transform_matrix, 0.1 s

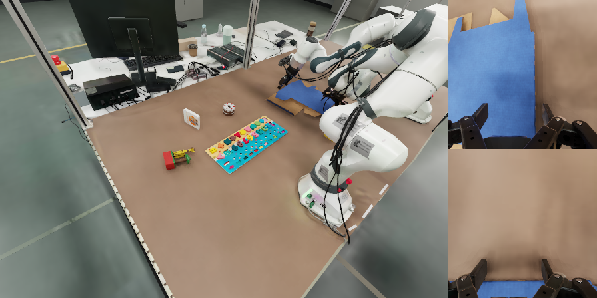R 643 -29 4, 25 3 -97, 12 -99 0, 80. L 307 -48 45, 36 -22 -91, -93 -11 -34, 80. Camera -58 1153 752, 48 -46 -75, -63 -77 8
right matrix: 0.960 0.125 0.251 0.643 0.121 -0.992 0.030 -0.029 0.253 0.001 -0.968 0.004; gripper: 0.080
left matrix: 0.029 -0.934 0.355 0.307 -0.968 -0.114 -0.223 -0.048 0.249 -0.337 -0.908 0.045; gripper: 0.080

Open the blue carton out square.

right matrix: 0.960 0.124 0.252 0.643 0.121 -0.992 0.029 -0.029 0.254 0.003 -0.967 0.004
left matrix: 0.032 -0.935 0.354 0.308 -0.968 -0.117 -0.221 -0.047 0.248 -0.336 -0.909 0.041
